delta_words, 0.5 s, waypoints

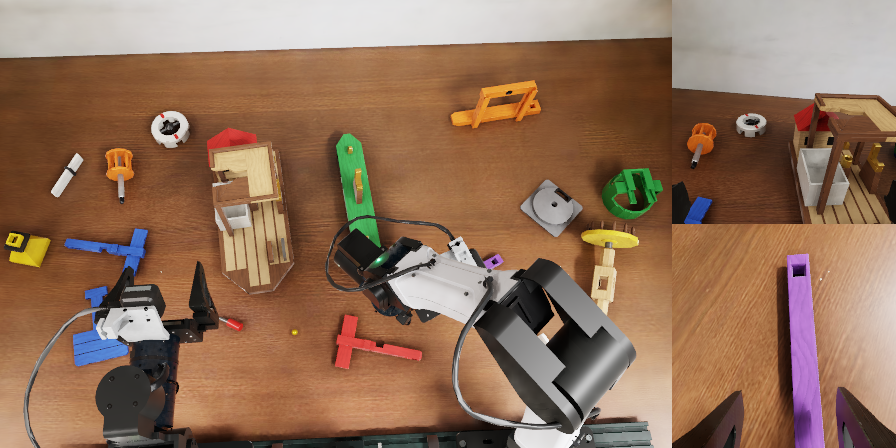R 183 871 258, 58 74 34, 45 6 -89, 43. L -228 717 218, -4 8 100, 99 -9 5, 95. Camera 914, 0 93 37, 100 0 0

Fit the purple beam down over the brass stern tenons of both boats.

R right 21 down 19 tipnear 2 ccw 2 tipright 4 close 1 L right 0
